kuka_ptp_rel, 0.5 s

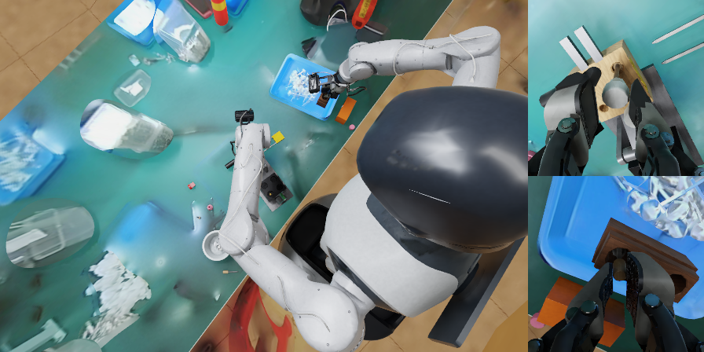R joints -10 -13 -17 -92 -20 -16 38, 371 -409 77, 20 16 -97, 64 -77 1, 11. L joints 23 -89 -9 -58 32 12 -67, 471 -35 91, 20 -9 -98, -69 -72 -7, 22. Camera 215 203 1179, 12 -16 -98, -77 -63 1

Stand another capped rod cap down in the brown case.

R: GRIP(0.0)
L: PTP_REL {A1 -0.16, A2 -0.67, A3 0.86, A4 0.27, A5 1.12, A6 1.20, A7 -0.25}
L: GRIP(9.7)
